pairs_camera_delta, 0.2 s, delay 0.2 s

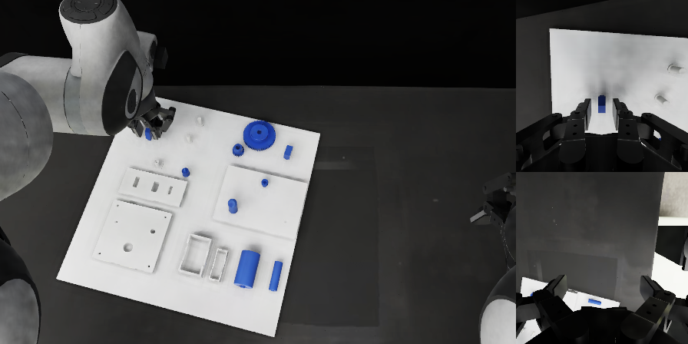R 249 97 507, 0 35 94, 1 94 -35, 85. L -208 -79 881, 0 38 92, 98 16 -7, 26. Camera 822, 0 -38 -93

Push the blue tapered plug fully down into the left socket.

L: position x=+0 y=+1 z=+1 rotation rx=+0.1 ry=+0.0 rz=+0.0 grip=-2
